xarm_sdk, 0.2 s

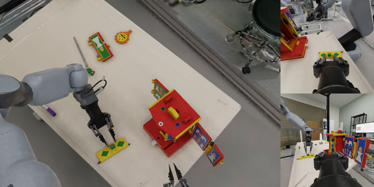R 377 127 123, 47 88 -9, 88 -47 0, 16. L 286 364 26, -13 -73 -67, -99 16 1, 32. Camera 106 -6 1335, 28 31 -91, 74 -67 0
right.set_servo_cartesian([376.5, 127.3, 122.7, 178.8, -84.8, 63.1])
right.set_gripper_position(156)
left.set_servo_cartesian([286.4, 364.3, 26.2, 179.1, -48.2, -98.5])
left.set_gripper_position(305)

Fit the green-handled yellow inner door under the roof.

right.set_servo_cartesian([376.3, 127.4, 122.6, 178.8, -84.8, 63.1])
right.set_gripper_position(145)
left.set_servo_cartesian([284.8, 355.6, 20.3, 179.1, -48.3, -98.6])
left.set_gripper_position(316)
